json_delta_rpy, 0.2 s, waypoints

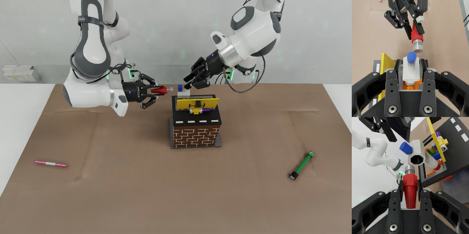R 463 -97 266, -41 84 -36, 70 3 -72, 28. L 474 9 320, 0 -71 -70, -100 -2 2, 36. Camera 1058 -40 876, -60 1 -80, 0 100 1

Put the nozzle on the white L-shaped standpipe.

{"right": {"position": {"x": 19.3, "y": 10.8, "z": 0.9}, "rotation": {"roll": 0.7, "pitch": 0.1, "yaw": -1.8}, "grip": 0.00}, "left": {"position": {"x": -0.2, "y": -0.2, "z": 0.0}, "rotation": {"roll": 0.0, "pitch": 0.1, "yaw": 0.0}}}
